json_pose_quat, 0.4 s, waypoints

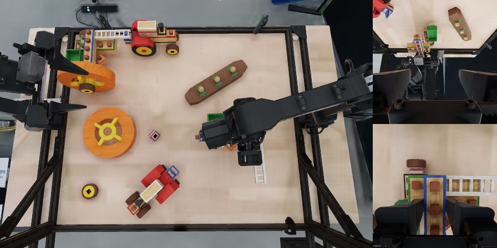R -74 -209 140, -1 -26 -97, -100 -3 1, 32. L -7 201 362, 2 -77 -64, 100 2 1, 71. Camera -172 -22 805, 20 0 -98, -1 -100 0
{"right": {"position": [-0.074, -0.209, 0.140], "rotation": [0.095, 0.711, -0.691, 0.088], "gripper": 0.032}, "left": {"position": [-0.007, 0.201, 0.362], "rotation": [0.304, 0.635, 0.647, -0.294], "gripper": 0.071}}

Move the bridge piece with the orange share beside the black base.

{"right": {"position": [-0.074, -0.212, 0.129], "rotation": [0.103, 0.711, -0.688, 0.103], "gripper": 0.000}, "left": {"rotation": [0.303, 0.635, 0.647, -0.294], "gripper": 0.072}}
